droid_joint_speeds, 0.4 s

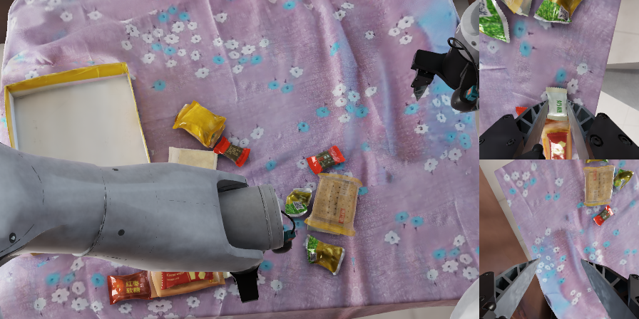R joints 54 -63 -121 -105 6 -32 4, 294 -444 157, 0 0 -100, 71 71 0, 66. L joints -6 -95 43 -102 -88 46 1, 230 -59 20, -1 -1 -100, -96 26 0, 27. Camera 100 2 825, 34 -17 -93, -44 -90 0

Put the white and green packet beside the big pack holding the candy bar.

[0.00, 0.00, 0.00, 0.00, 0.00, 0.00, 0.00, 0.21, -0.06, -0.05, 0.05, 0.00, -0.08, -0.08, 0.00, 0.36]
